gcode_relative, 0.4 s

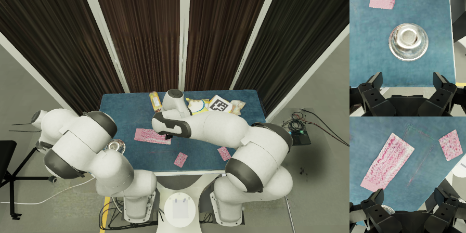R 311 125 189, -14 22 -97, -85 -53 1, 85. L 262 555 140, 2 -38 -93, -100 -6 0, 85. Camera -133 39 1189, 48 2 -88, 3 -100 0

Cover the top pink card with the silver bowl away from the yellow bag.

T1 G91 G1 X12.0 Y-110.1 Z1.6 A-3.5 B-2.8 C20.1 S84.8
T2 G91 G1 X0.0 Y0.0 Z0.0 A0.0 B0.0 C0.0 S84.6
